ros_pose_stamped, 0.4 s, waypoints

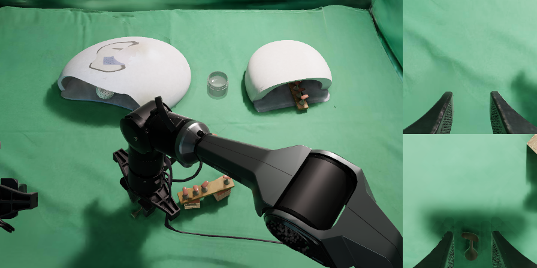R 234 95 23, -19 17 -97, -74 -68 3, 29. L 209 282 153, 50 0 -86, -2 -100 0, 30. Camera -1 -13 681, 50 0 -86, -1 -100 0
right_pose: {position: {x: 0.2335, y: 0.0954, z: 0.0230}, orientation: {x: -0.907, y: 0.400, z: 0.124, w: 0.039}}
right_gripper: {position: 0.0294}
left_pose: {position: {x: 0.2086, y: 0.2824, z: 0.1533}, orientation: {x: -0.965, y: 0.009, z: -0.261, w: 0.000}}
left_gripper: {position: 0.0301}

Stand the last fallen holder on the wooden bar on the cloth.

right_pose: {position: {x: 0.2295, y: 0.1006, z: 0.0141}, orientation: {x: -0.912, y: 0.390, z: 0.122, w: 0.044}}
right_gripper: {position: 0.0298}
left_pose: {position: {x: 0.2080, y: 0.2825, z: 0.1538}, orientation: {x: -0.966, y: 0.008, z: -0.260, w: -0.002}}
left_gripper: {position: 0.0298}
